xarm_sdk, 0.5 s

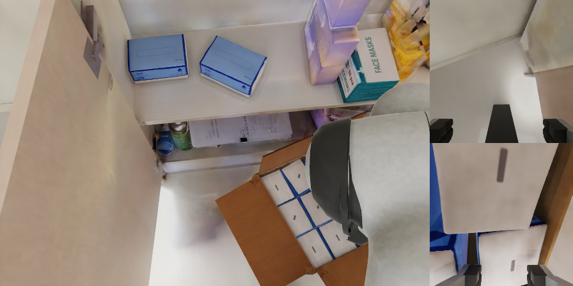R 364 -531 318, -22 -50 -84, 67 -70 24, 40. L 324 387 747, -1 0 -100, -1 -100 0, 78. Camera 187 -116 1190, 27 7 -96, 24 -97 0
right.set_servo_cartesian([364.0, -530.7, 317.9, 163.8, 29.5, 35.9])
right.set_gripper_position(436)
left.set_servo_cartesian([323.7, 386.8, 747.5, -179.8, 0.3, -0.9])
left.set_gripper_position(848)

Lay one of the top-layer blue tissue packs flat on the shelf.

right.set_servo_cartesian([362.4, -533.2, 322.6, 163.0, 29.3, 35.2])
right.set_gripper_position(456)
